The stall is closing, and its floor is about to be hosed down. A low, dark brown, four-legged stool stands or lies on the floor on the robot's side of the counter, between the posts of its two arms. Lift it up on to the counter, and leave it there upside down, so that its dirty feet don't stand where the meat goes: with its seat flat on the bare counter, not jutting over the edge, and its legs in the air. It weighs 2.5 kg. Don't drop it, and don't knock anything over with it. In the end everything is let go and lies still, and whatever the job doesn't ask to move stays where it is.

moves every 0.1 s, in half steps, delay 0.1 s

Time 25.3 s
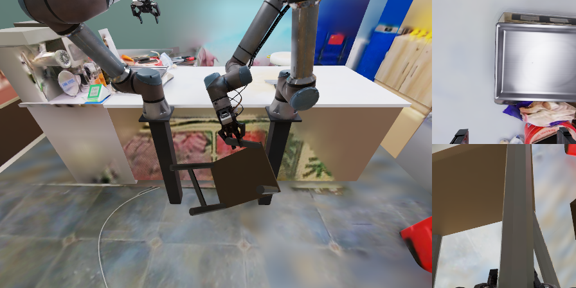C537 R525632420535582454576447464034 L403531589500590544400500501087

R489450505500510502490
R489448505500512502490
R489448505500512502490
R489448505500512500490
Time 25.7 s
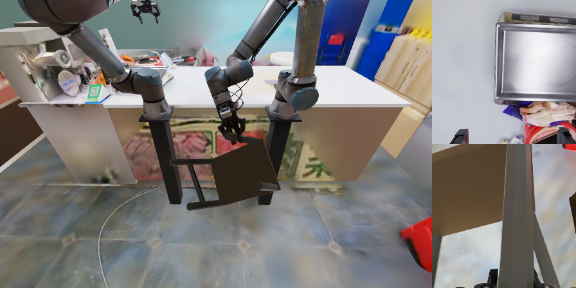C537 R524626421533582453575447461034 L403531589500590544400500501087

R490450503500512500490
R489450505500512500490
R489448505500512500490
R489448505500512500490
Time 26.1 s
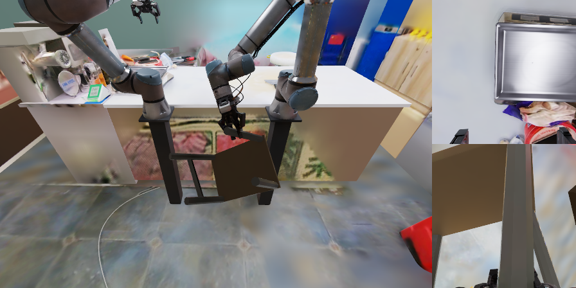C537 R524620421531582451573447457034 L403531589500590544400500501087

R491448505500512500490
R491448505500512502490
R491448505500512502490
R489448505500512502490
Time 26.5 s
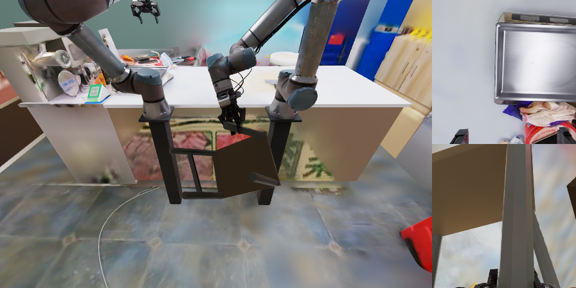C537 R523614422528582450570447453034 L403531589500590544400500501087

R489448507500512500490
R489448507500512500490
R489448507500514500490
R491448507500514500490
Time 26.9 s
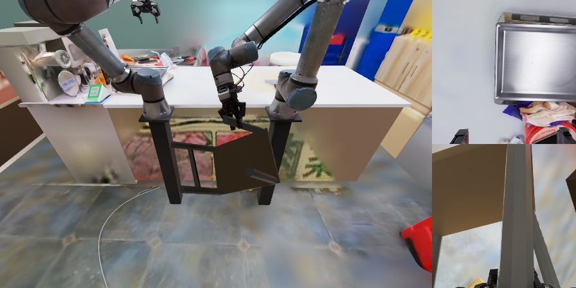C537 R523609423526582449568447450034 L403531589500590544400500501087

R491448507500514502490
R491448507500514502490
R491448507500514502490
R489446509500514500490
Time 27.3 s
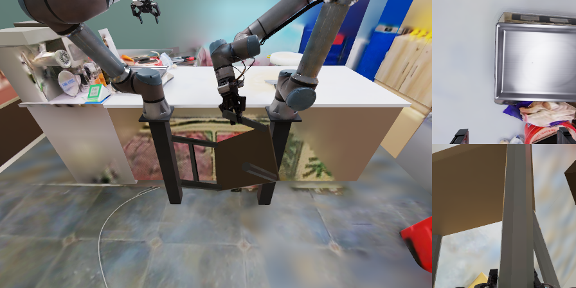C537 R522602423523582447565447446034 L403531589500590544400500501087

R491446509500514500490
R491446509502514500490
R491448509502514500490
R491448509500514502490
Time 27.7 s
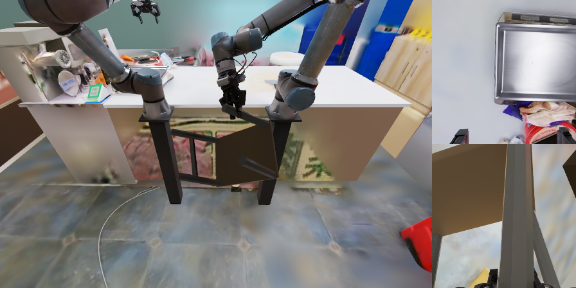C537 R522596424520582446562447442034 L403531589500590544400500501087

R491448509500514502490
R491448509500514502490
R491448511500516502490
R491446511500516500490
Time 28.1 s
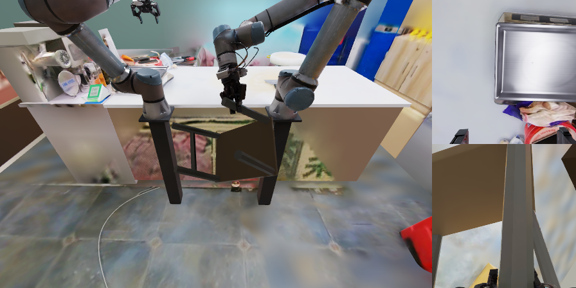C537 R521591425517582445559447439034 L403531589500590544400500501087

R491448511500516500490
R491448511500516500490
R493448511500516500490
R492448513500516502490
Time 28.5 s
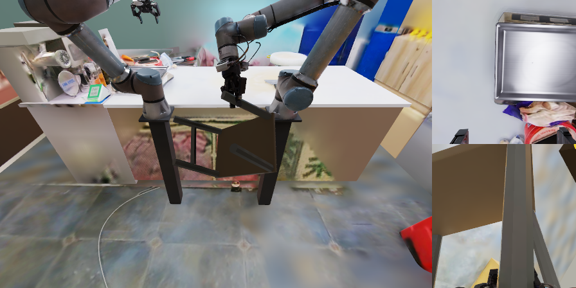C537 R521585426514582444555447436034 L403531589500590544400500501087

R492446513500516502490
R492446513500516502490
R492446513500516502490
R492448513500516500490
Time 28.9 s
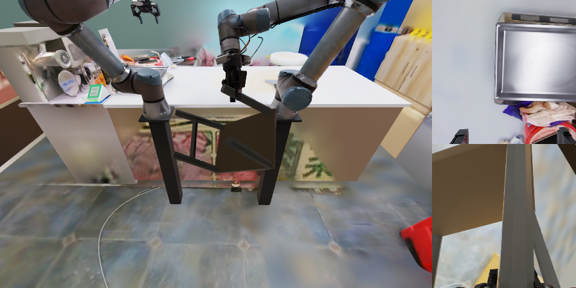C537 R520580428510582443551447432034 L403531589500590544400500501087

R492448515500514500490
R492448515500516500490
R492448517500516500490
R492448517500516502490
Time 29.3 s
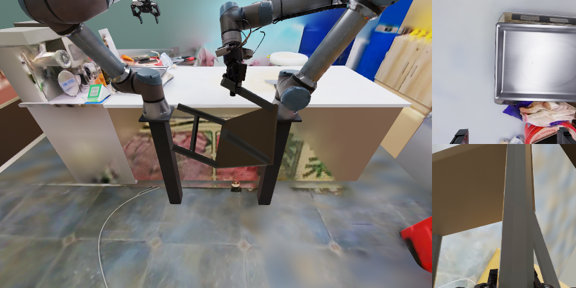C537 R520574430507582443546447429034 L403531589500590544400500501087

R492448517500516502490
R492448517500516502490
R494448519500516502490
R494448519500516500490
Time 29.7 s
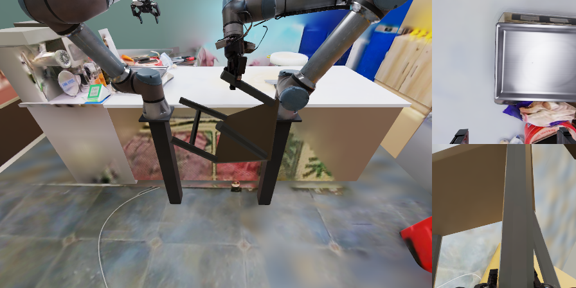C537 R519568431503582443542447426034 L403531589500590544400500501087

R494448519500516500490
R494450519500516500490
R494450521500516502490
R494450521500518502490
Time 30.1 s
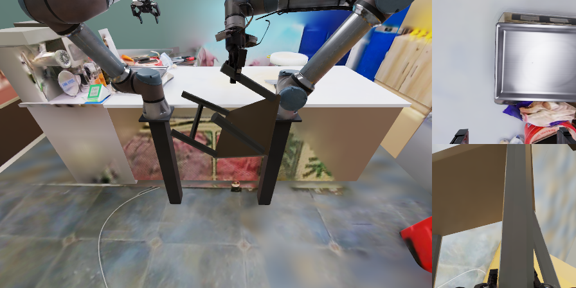C537 R519563434499582443537447424034 L403531589500590544400500501087

R493450523500518502490
R495450524500518502490
R495450526500516500490
R495452526500516500490
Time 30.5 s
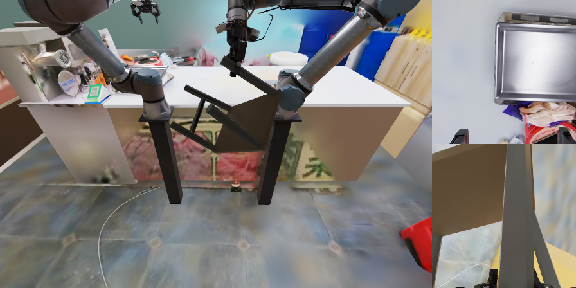C537 R519557436495582443532447421034 L403531589500590544400500501087

R495452526500516500490
R495452526502516502490
R495454528502516502490
R495454530502516502490
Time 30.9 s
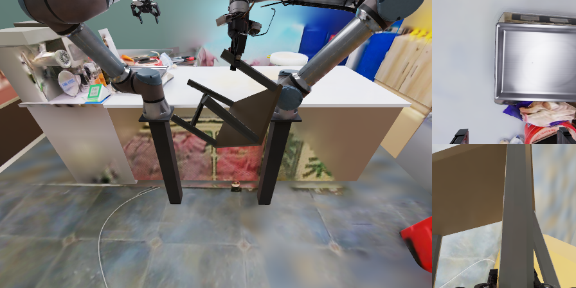C537 R519552439492582443526447420034 L403531589500590544400500501087

R494454532500516500490
R496456532500516500490
R496456532500516500490
R496456532500516502490
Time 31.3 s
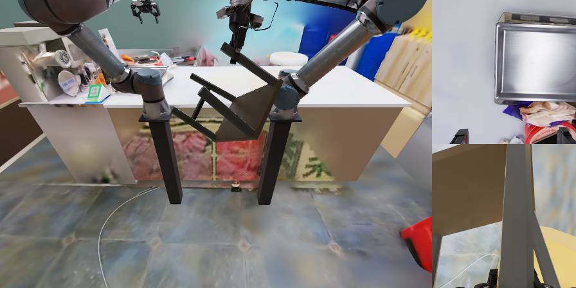C537 R518547443487582444520447418034 L403531589500590544400500501087

R496456532500516502490
R496458534500516502490
R496458534500516502490
R496460536502514500490
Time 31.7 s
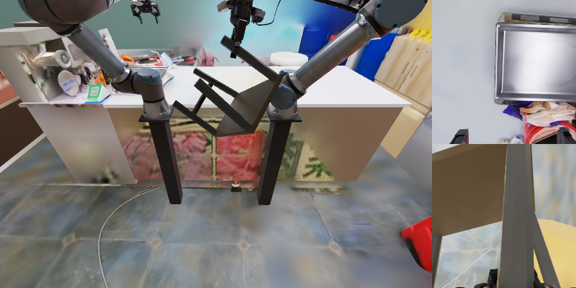C537 R518542447484582445515447417034 L403531589500590544400500501087

R496460538502514500490
R496462538502514500490
R498462540502514500490
R498462540500514502490
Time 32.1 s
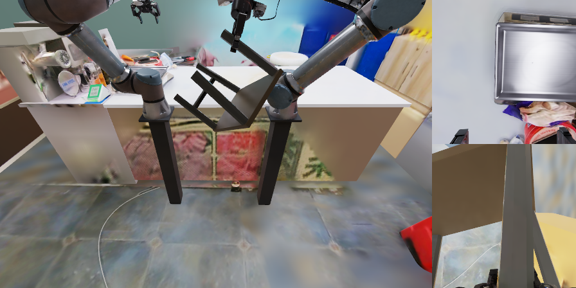C537 R518538451481582446511447416034 L403531589500590544400500501087

R498462540500514502490
R498464540500514502490
R497466542500512502490
R497468542500512500490
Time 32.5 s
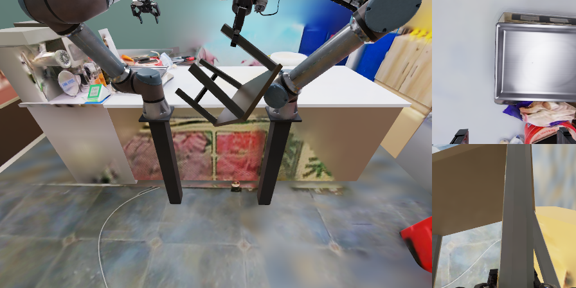C537 R518534455478582447506447415034 L403531589500590544400500501087

R497470544500510500490
R497472544502510500490
R497472546502510500490
R497472546502510500490
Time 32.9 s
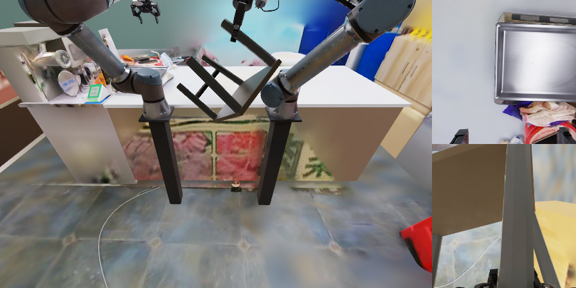C537 R518531460475582448502447415034 L403531589500590544400500501087

R497472546500510500490
R497474546500510500490
R497476548500510500490
R497478548500508500490
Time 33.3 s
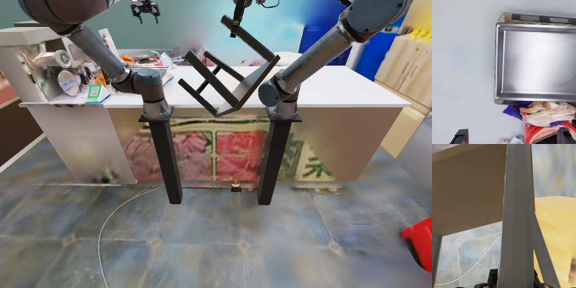C537 R517528465473582449499447415034 L403531589500590544400500501087

R496478550500508500490
R496480550500508500490
R496480550500508500490
R496480550502506500490
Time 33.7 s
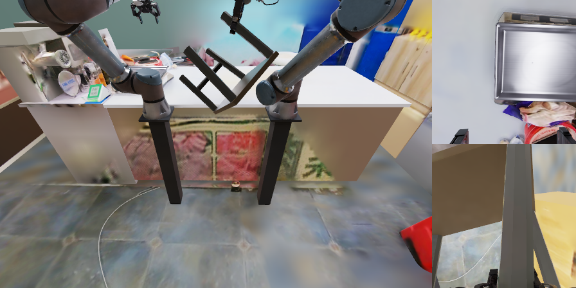C537 R517526471472582450496447415034 L403531589500590544400500501087

R497480548502506500490
R496482550
R496482550500506500490
R496484550
